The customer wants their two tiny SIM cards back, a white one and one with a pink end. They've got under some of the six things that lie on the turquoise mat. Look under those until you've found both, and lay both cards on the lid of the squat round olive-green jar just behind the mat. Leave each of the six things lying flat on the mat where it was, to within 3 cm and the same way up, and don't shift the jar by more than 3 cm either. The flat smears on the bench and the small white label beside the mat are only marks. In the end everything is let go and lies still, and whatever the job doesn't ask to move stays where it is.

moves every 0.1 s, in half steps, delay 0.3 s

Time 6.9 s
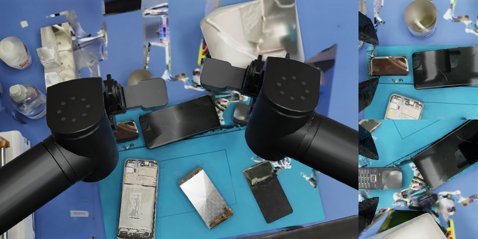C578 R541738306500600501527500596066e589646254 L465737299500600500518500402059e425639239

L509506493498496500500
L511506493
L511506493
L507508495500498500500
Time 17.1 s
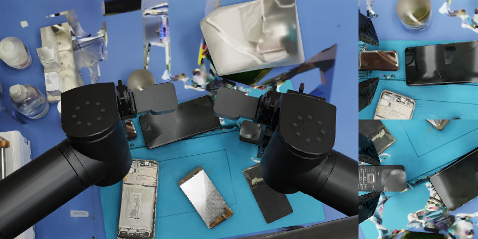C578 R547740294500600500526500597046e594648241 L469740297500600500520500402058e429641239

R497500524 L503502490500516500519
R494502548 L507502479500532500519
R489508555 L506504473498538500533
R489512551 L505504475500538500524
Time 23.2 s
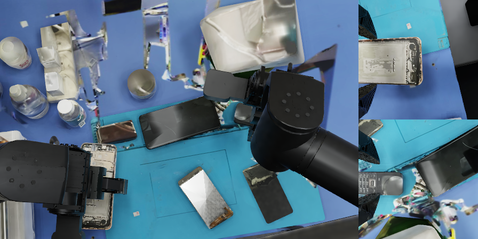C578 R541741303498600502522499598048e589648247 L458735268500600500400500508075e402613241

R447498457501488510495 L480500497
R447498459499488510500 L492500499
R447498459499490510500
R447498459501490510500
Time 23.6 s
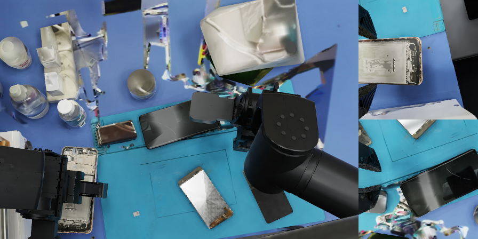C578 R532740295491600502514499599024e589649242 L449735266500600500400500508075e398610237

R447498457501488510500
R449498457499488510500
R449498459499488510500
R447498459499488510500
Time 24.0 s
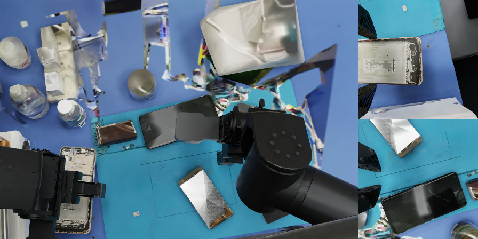C578 R522740288485599502506499600024e588650238 L449735266500600500400500508075e398610237

R447498457499488510500
R447496457499488510500e496502497
R447496457499490510500e496500499
R451496463499488510500
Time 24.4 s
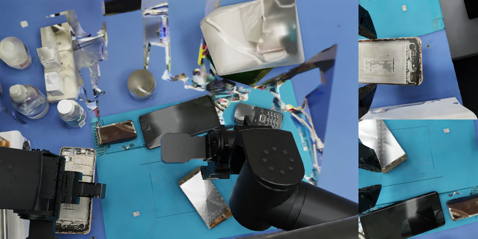C578 R513740281479598500498499600024e587651235 L449735266500600500400500508075e398610237

R451496463499488510500
R449496461499488510500
R450498455497490510500
R451498457497490510500
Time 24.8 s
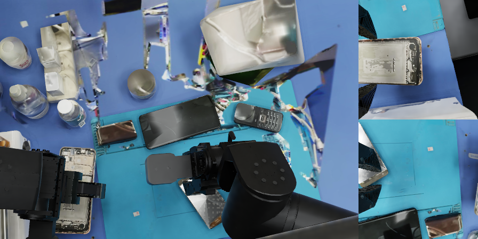C578 R503739273472596498490499600024e586651235 L449735266500600500400500508075e398610237

R451498457497488510500
R451498457497488510500
R453498461497490508500
R458498466497492508500e487500510
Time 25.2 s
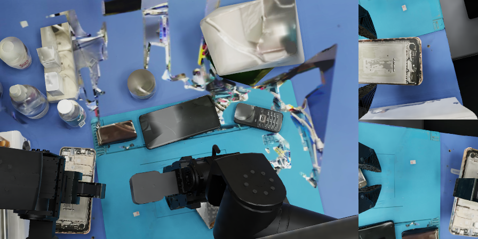C578 R494739266466594495483499598024e583652233 L449735266500600500400500508075e398610237

R465498473497492506500e492500513
R478504485499494504500
R482510487499496504500
R484510486
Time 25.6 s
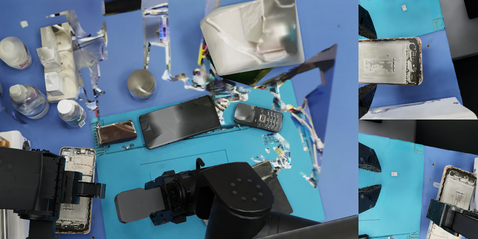C578 R485738258461592490476500597024e581652233 L449735266500600500400500508075e398610237

R486508486500496502500
R489504488e498498514
R495508493e500498516
R500512502
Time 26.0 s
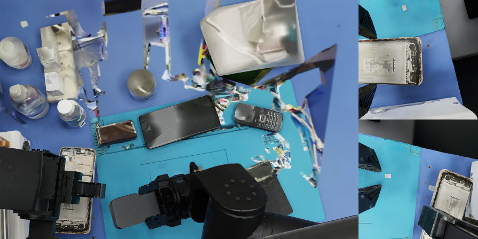C578 R482740256460591489473500596024e580652234 L449735266500600500400500508075e398610237

R498514500
R497510496
R494504497
R496500497
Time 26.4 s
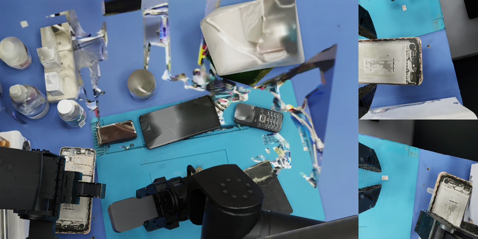C578 R482742255460591489472499596024e579652235 L449735266500600500400500508075e398610237

R496498499
R496498499
R496498499
R496498499
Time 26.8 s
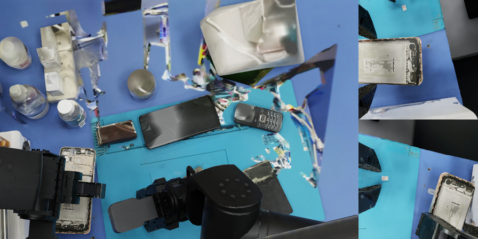C578 R481743255460591489472499596024e579652235 L449735266500600500400500508075e398610237

hold
hold
hold
hold
R496504499
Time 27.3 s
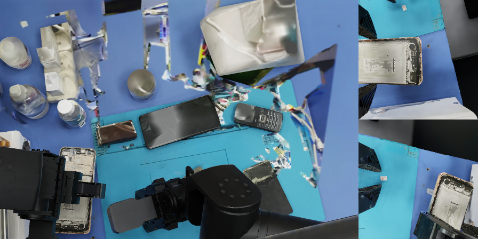C578 R481743255460591489472499596024e578652235 L449735266500600500400500508075e398610237

R490508497
R492506499
R490506499
R490508499
R492506497e496498516
R496504497e500498518
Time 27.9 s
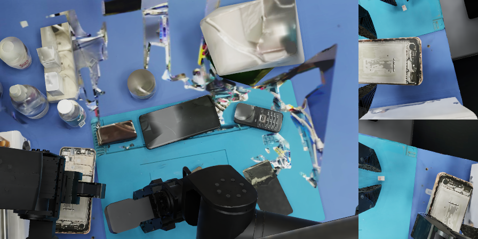C578 R480744255460591489472500596024e577652235 L449735266500600500400500508075e398610237

R503506504
R504506503
R504508501
R502506498
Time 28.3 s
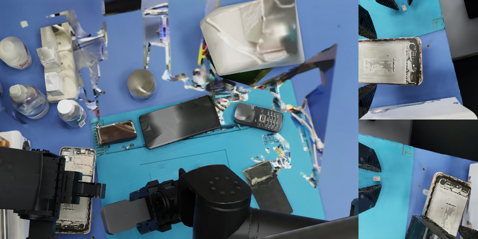C578 R478745254459591488472500596024e576652237 L449735266500600500400500508075e398610237

R502506500
R500506500
R500506500e502498514
R500504500e502498516
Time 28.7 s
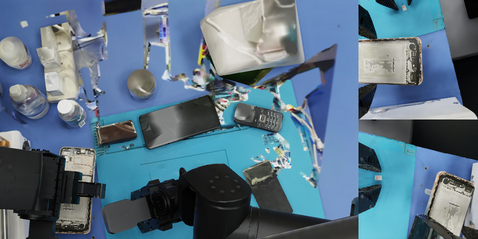C578 R478746254460591489472500596024e576652238 L449735266500600500400500508075e398610237

R503506504
R506508503
R500500500
hold
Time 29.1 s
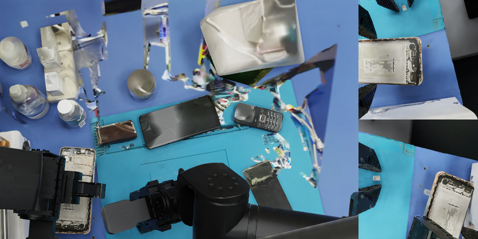C578 R478747254459591488472500596024e576652239 L449735266500600500400500508075e398610237

R502498500
hold
R502500498500500500483
R502500498500500500483
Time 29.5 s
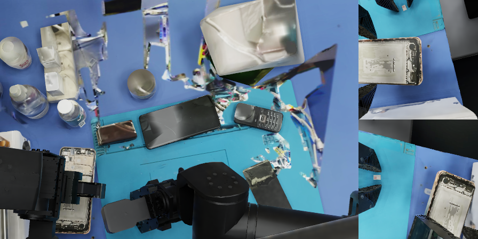C578 R478747255459591489472500596024e575652240 L449735266500600500400500508075e398610237

R502500498500500500487
hold
R502492498
R502484500
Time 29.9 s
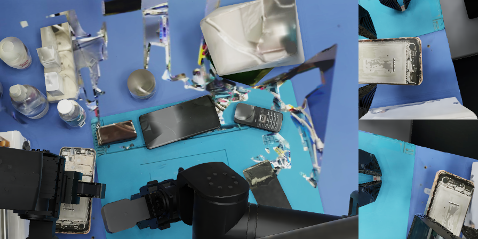C578 R478746255459591489472500596008e576652240 L449735266500600500400500508075e398610237

R500468500
R500458500
R496470501
R498488502e504498513
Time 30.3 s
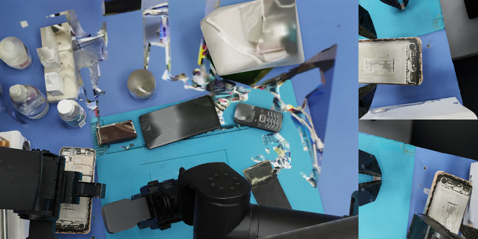C578 R478744254459591489473500596007e577652240 L449735266500600500400500508075e398610237

Re502498512
R499500504
hold
hold
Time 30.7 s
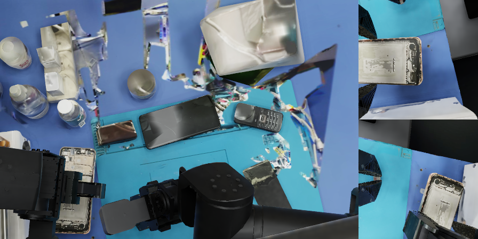C578 R478740254459591488473500596007e578651241 L449735266500600500400500508075e398610237

hold
R500484526500504500500
R503466551500508500500
R503454569502510500500
R500472544
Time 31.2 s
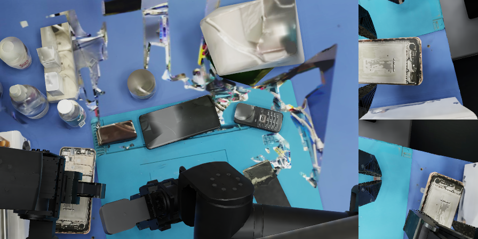C578 R478739255459591488473500596007e578651242 L449735266500600500400500508075e398610237

R500474542500504502500 L514504498
R503466551498506500500 L529508496
R505460569502510500500 L540510491
R501464571502510502500 L546512488
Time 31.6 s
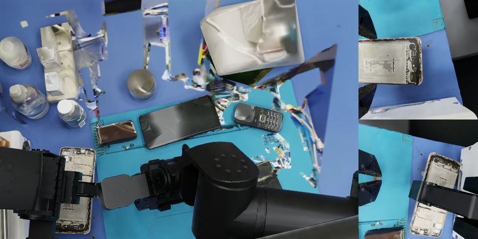C578 R479733264459591491477500597007e578650246 L449735266500600500400500508075e398610237

R505472569500510500500 L552512489
R503484549500506500500e500490530 L538508491
R502492543500506500500e498490528 L537508493
R505498551502508500500 L545512492
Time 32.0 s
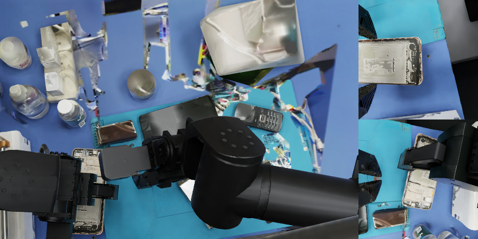C578 R479727276458591493483500599007e578649250 L456737265499600500400499508075e401614239

R505500565502510500500 L560514488
R504500563500508500500 L558514488
R502496561500508500500 L556514489
R502496561500508500500 L556514489
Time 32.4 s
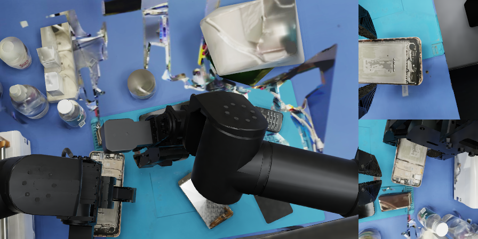C578 R480725285458591495488500599007e578647255 L464739264500600500400500508075e405618242

R500496559500508500500 L550520491
R500496561500510500500 L543524492
R500496559500508502500e489484533 L525530493e525528495
R500496559500508502500e491482535 L515536496e521526493
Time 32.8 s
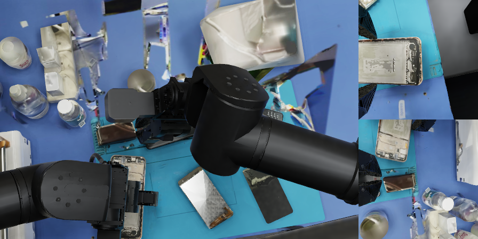C578 R481726297458591497493500600007e576646259 L475742262500600500400500508075e411623244

R507496568502508498500 L507530495
R505498565502510498500 L504522497
R500496559500508500500 L502510500500500500520
R499496550500508502500 L502504500500500500520
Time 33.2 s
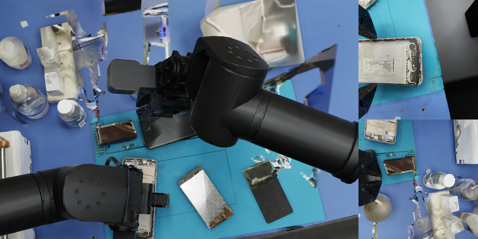C578 R482726308458591499499500600007e573643264 L479748262500600500400500508075e416628244

R499496536 L502500498500500500517
R498496528 L500500498500500500509
R499498524500504500500e495484524
R497496520e497484522
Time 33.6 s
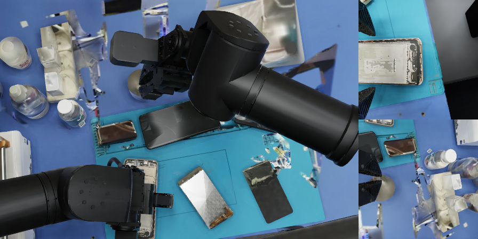C578 R483725319458591502505500600007e570641268 L480750262500600500400500508089e417629244

R502498514 L500494498
R503500506 L500488498
L500484500
L499486504
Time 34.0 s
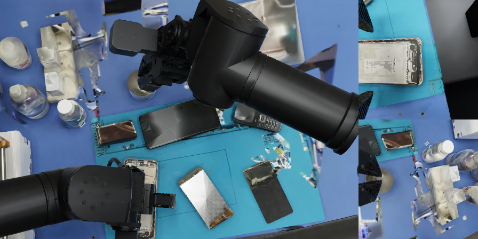C578 R482725323457590503507500600007e569639271 L480750261500600500400500508094e417629244

L499486504
Re506490513 L497484504
Re508490513 L498488502
R505498505 L499494504
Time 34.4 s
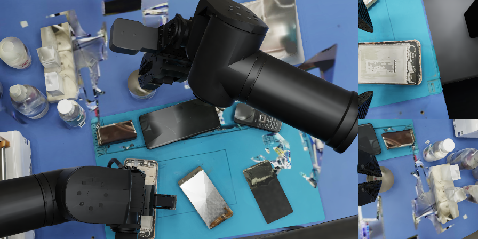C578 R482725323458591503507500600007e569638272 L480747261500600500400500508094e416629244

L498498502
R499500496
hold
hold
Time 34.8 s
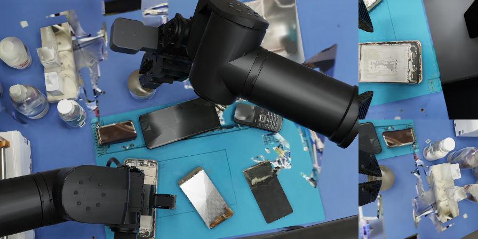C578 R483725323458591503507499600007e570637273 L480746261500600500400500508094e415628244

hold
hold
hold
R501522504 L522500501500488500484
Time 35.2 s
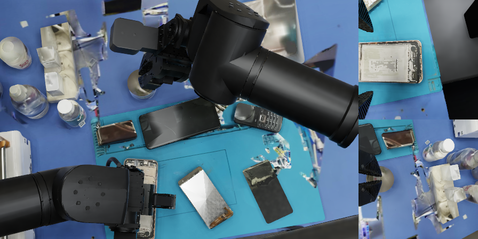C578 R483725323458591503507500600007e570637273 L480746261500600500400500508094e415628244

R501544508 L544498502500476500484
R501548504 L563498498500472498487
R498540500 L561498496500472498494
R496526497 L561498494498472498500
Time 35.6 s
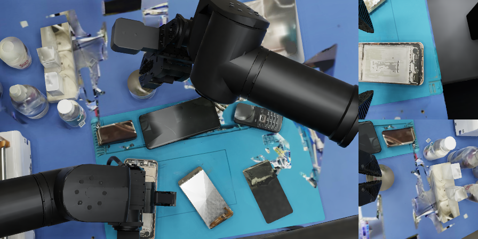C578 R483728324458590503507499600007e569637273 L482745262499600500400499502089e416629244

R499518496 L563496494498472498500
R497508496e499492510 L561498496500472498500
R496504497e500492512 L561498496500472498500
R501498504502498498510 L559498496498472500500
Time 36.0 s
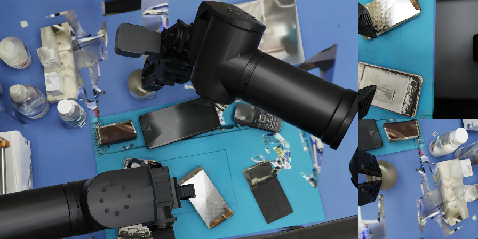C578 R483734325458591503507500600007e566637273 L493745262499600500402500481079e422635242

R501498504500500500510 L561498496498472500500
R500500500500500500508 L557498496500472498500
L549500495500476498500
L535500497498484500500
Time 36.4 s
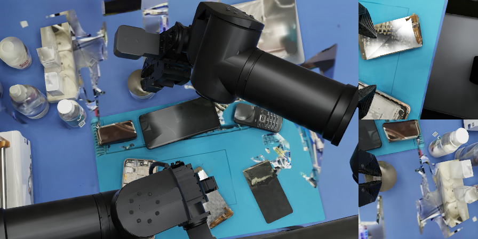C578 R483735324458591503507500600011e566636274 L504744263499600500408500462079e430641240

R500490500 L524500499500490500500
R500482500e512490514 L518500500500492500500e518512486
R498478500e514488516 L517500496500492500500
R503480506 L515500496500494498500
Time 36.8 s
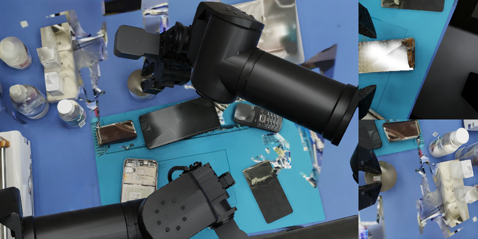C578 R483735324458591503507500600016e566636274 L512743263500600500414500449079e437645238

R501486504 L510502497500496500500
R500488500 L506502501
R500488498 L504500501
R498484500
